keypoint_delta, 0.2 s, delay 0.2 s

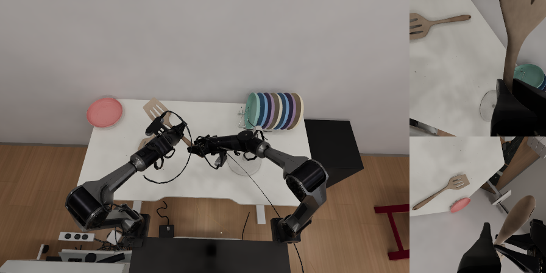R -27 849 390, -88 45 12, -39 -57 -73, 56. L -93 827 439, 16 77 62, 66 -55 52, 13. Camera 1141, 2 89 46, 100 -2 0

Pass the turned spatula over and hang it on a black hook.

R487506502497496498501502504 L500500500491507493509493507
